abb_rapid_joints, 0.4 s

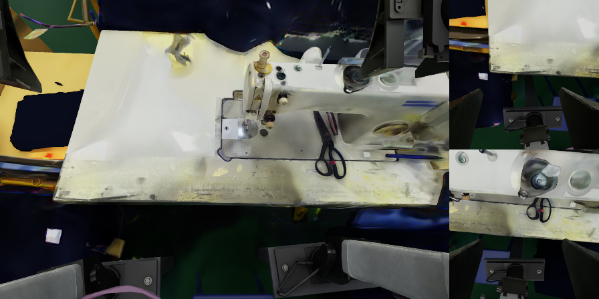R joints -11 85 110 -88 -6 -9, 272 -269 316, 46 1 -89, 1 -100 -1, 87. L joints 10 86 110 -88 5 10, 275 271 314, 45 -1 -89, -1 -100 1, 87. Camera 60 3 564, 38 -7 -92, -8 -100 4
T_ROB_R: MoveAbsJ [-10.8,85.3,109.8,-87.8,-5.6,-9.4], vmax, fine, tool0;
T_ROB_R: g_MoveTo 87.0;
T_ROB_L: MoveAbsJ [10.4,86.0,110.5,-88.0,5.5,9.8], vmax, fine, tool0;
T_ROB_L: g_MoveTo 87.0;

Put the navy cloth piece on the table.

T_ROB_L: MoveAbsJ [17.4,84.8,99.2,-76.3,8.4,14.9], vmax, fine, tool0;
T_ROB_L: g_MoveTo 74.6;
